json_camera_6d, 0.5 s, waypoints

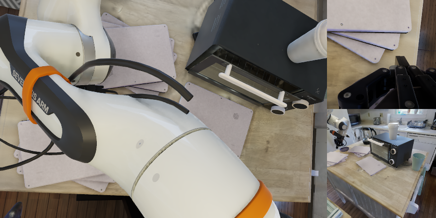R -322 -34 614, -55 49 68, -78 0 -63, 2. Camera 735, 26 -8 -96
{"arm": {"position": [-0.322, -0.034, 0.614], "rotation": [0.306, 0.873, -0.380, -0.778, 0.000, -0.628], "gripper": 0.002}}

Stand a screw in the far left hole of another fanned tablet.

{"arm": {"position": [-0.333, -0.015, 0.594], "rotation": [0.140, 0.665, -0.733, -0.760, -0.402, -0.510], "gripper": 0.000}}
